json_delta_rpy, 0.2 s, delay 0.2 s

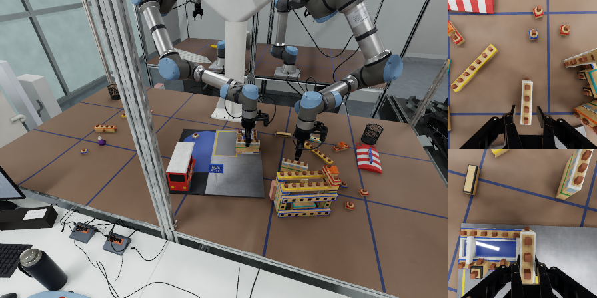R 440 197 78, -1 2 -100, 97 23 0, 32. L 511 461 109, 0 1 -100, 100 -6 0, 54. Camera 1442 365 842, -75 -23 -62, -29 96 0

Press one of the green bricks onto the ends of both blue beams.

{"right": {"position": {"x": -0.1, "y": -0.1, "z": -0.7}, "rotation": {"roll": 0.1, "pitch": 0.0, "yaw": 0.0}, "grip": 0.53}, "left": {"position": {"x": 0.6, "y": -1.6, "z": -6.5}}}
